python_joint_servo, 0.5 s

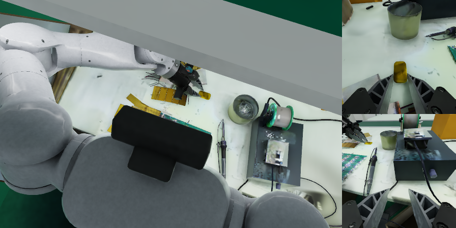R joints -20 50 -77 -126 25 -37 -11, 59 -276 58, 80 16 -58, 17 -99 -4, 33. L joints 33 -45 4 -95 -39 14 -32, 344 -15 11, 0 -71 -71, -100 0 0, 25. Camera 25 -25 834, 25 9 -96, 34 -94 0
right.servo_j([-0.344, 0.869, -1.350, -2.197, 0.436, -0.642, -0.193])
right.gripper.move(0.033)
left.servo_j([0.576, -0.791, 0.067, -1.650, -0.678, 0.248, -0.551])
left.gripper.move(0.025)

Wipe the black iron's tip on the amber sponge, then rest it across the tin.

right.servo_j([-0.013, 0.779, -1.679, -2.390, 0.134, -0.181, -0.480])
right.gripper.move(0.034)
left.gripper.move(0.014)
